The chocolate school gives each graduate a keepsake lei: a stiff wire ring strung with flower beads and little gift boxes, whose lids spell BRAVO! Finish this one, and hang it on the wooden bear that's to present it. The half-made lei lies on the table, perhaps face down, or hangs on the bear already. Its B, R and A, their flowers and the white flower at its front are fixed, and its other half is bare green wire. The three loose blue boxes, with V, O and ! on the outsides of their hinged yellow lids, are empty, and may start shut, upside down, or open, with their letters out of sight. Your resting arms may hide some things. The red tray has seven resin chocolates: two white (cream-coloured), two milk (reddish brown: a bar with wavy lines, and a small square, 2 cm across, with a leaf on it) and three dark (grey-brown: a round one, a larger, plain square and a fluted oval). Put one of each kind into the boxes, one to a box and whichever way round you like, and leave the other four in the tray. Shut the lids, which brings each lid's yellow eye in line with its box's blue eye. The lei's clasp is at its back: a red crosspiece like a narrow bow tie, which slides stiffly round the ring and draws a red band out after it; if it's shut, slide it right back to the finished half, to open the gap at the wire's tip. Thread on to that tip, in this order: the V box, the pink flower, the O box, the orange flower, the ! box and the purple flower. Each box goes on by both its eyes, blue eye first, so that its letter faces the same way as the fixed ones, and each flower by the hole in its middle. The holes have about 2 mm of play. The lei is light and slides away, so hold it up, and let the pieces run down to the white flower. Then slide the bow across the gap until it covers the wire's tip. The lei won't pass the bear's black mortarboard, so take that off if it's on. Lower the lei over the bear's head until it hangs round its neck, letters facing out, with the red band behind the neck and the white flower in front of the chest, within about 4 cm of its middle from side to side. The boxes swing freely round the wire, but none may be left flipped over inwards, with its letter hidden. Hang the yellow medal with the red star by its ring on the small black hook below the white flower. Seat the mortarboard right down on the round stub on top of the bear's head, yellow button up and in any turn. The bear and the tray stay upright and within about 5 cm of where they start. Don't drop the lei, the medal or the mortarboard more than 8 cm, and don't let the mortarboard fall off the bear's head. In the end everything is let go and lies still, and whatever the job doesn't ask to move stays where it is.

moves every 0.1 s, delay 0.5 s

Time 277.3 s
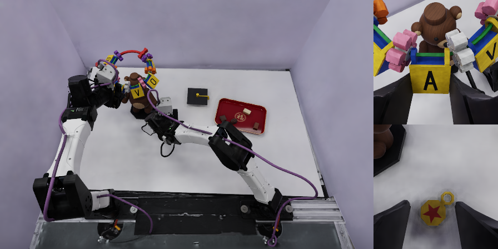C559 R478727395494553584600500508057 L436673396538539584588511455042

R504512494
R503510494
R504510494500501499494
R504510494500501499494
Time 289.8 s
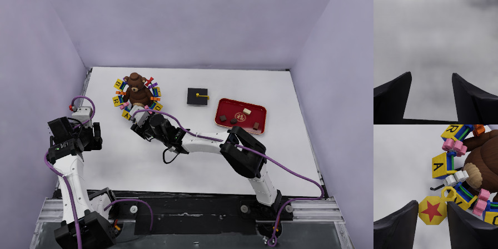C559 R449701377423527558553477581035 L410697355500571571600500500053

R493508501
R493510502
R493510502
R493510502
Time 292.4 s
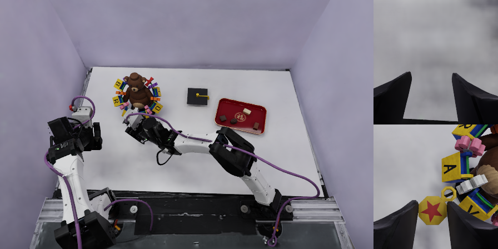C559 R443708378423528558553476582035 L410697356500570571600500500053

R499504498
R499504498
R500504498
R500504498
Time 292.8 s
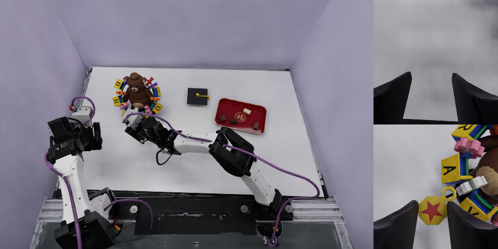C559 R443708378423528558553477582035 L410697356500570571600500500053

R500502499
hold
hold
hold
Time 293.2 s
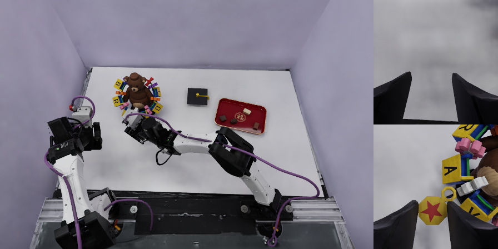C559 R443708378423528558553476582035 L410697356500570571600500500053

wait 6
R501503500
R501504500
R501506500
R501507500
R501508500
R501508500
R501507500
R501508500
R502507499
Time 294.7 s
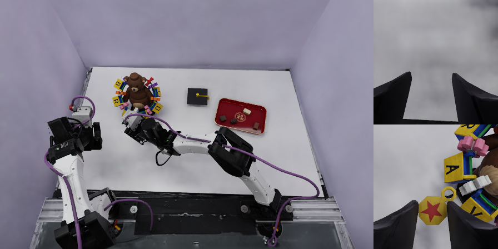C559 R442709377423528558553476582035 L410697356500570571600500500053

R502506499
R502505499
R503505499
R503505499
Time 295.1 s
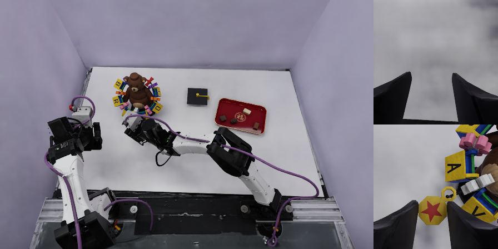C559 R442710378423528558553476582035 L410697356500570571600500500053

R503505499
R503505499
R502504499
R501502500
R501501500
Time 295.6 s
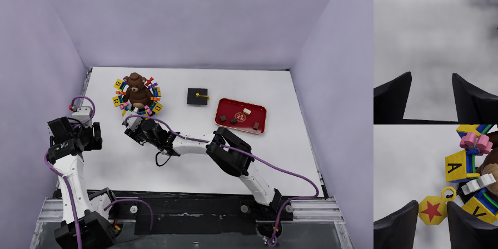C559 R442711378423528558553476582035 L410697356500570571600500500053

hold
R501502501
R500503502
R500505503
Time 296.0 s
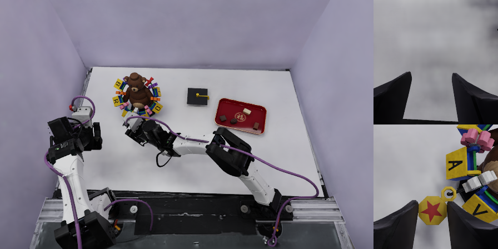C559 R442712377423528558553476582035 L410697356500570571600500500053

R500507504
R500506504500499500520
R501504503500499500520
R501502502500499500517
R500502501
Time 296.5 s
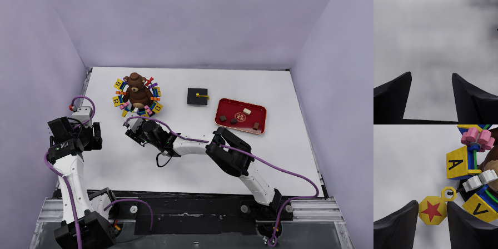C559 R443712377423528558553476582035 L410697356500570571600500500053

R500502501
R500502501
R500501501
R501501501
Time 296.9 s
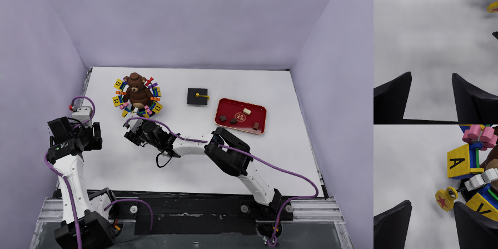C559 R442714377423528558553476582053 L410697356500570571600500500053

R501501502
R501501502
R501501502
hold
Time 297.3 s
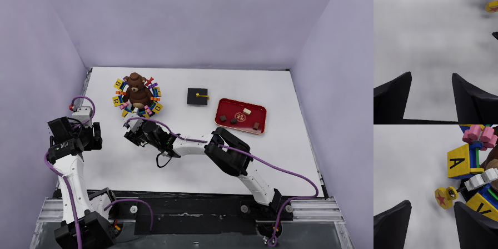C559 R442714377423528558553477582054 L410697356500570571600500500053

hold
hold
hold
hold
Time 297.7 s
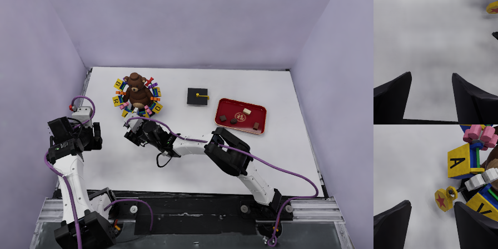C559 R442714378423528557552477582054 L410697356500570571600500500053

hold
hold
hold
hold
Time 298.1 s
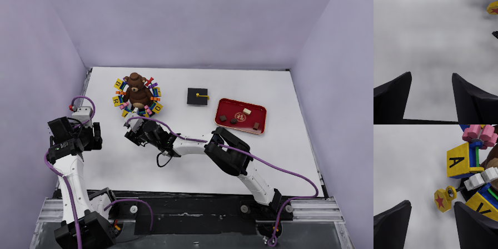C559 R443714378423528557552477582054 L410697356500570571600500500053

hold
hold
hold
hold
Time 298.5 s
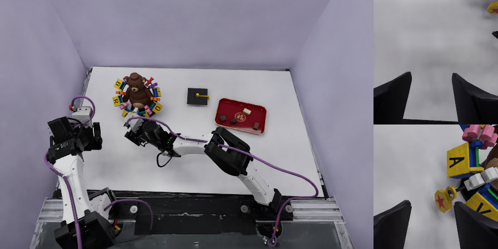C559 R443714378423528557552477582054 L410697356500570571600500500053

hold
hold
hold
hold
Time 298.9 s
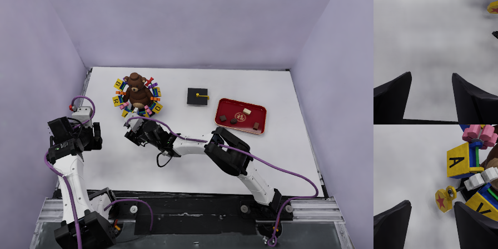C559 R443714378423528557552477582054 L410697356500570571600500500053

hold
hold
hold
hold
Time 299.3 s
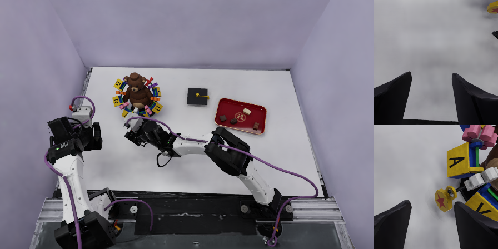C559 R443714378423528557552477582054 L410697356500570571600500500053

hold
hold
hold
R502499498
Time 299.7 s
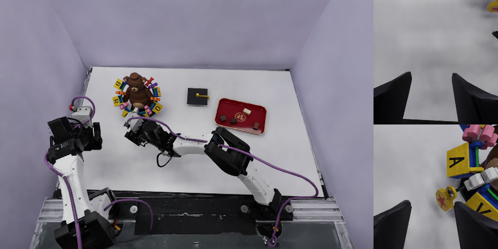C559 R443714378423528557552477582054 L410697356500570571600500500053

R504498497
R510496493 L505493501
R516494489 L509485501500502499500
R525488483 L519468503500504499500
R528471480502500504500 L527457501499505499500
R534454487503502506500 L537445500498506498500
R538446496503504507500 L540441497495506497500
R546450514502508505500 L542447498493505497500
R553458529500511502500 L543456501492505497500
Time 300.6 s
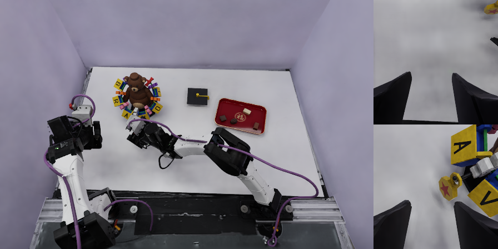C559 R446720376425534556551476583054 L411694357500569573600501498053

R566469543496514498500 L548481511491506498500
R576477546493515495500 L550498522491506499500
R582481538491515494500 L550513533493507500500
R583483529490515494500 L548517541496506500500
